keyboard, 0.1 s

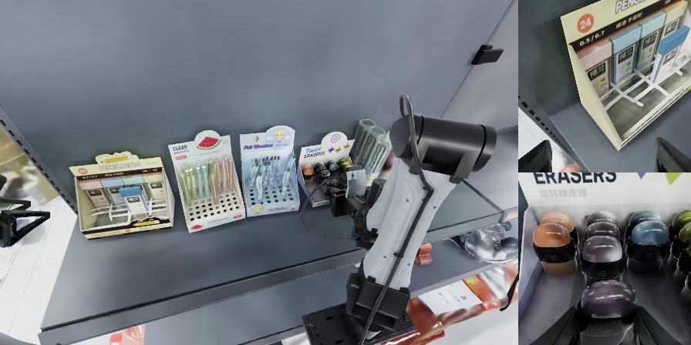R 224 532 482, -26 32 91, 96 3 27, 36. L -475 406 307, 37 54 76, 90 -1 -43, 66. Camera 562, 0 69 72, 100 0 0

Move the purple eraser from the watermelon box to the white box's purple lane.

R> r3 w1 i1 q1 x2 L> x1
